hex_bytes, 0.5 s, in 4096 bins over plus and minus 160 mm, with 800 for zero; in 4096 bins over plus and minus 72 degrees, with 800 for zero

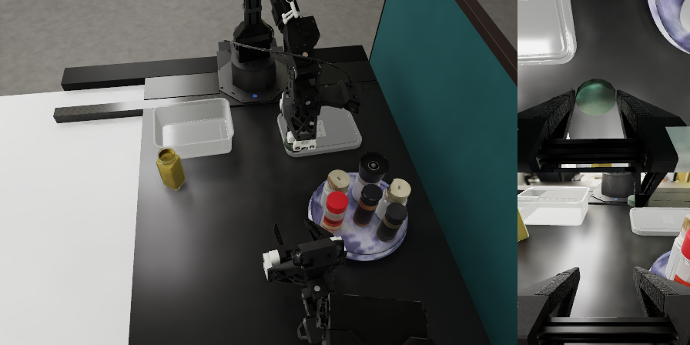R 66 722 395, -24 12 96, 97 0 24, 58. L 82 712 610, -1 100 2, 13 2 -99, 41. Camera 815, 0 81 59, 100 0 0

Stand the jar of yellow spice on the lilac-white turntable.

875588A979EA8027C50234977DD6938037F96C8FFF
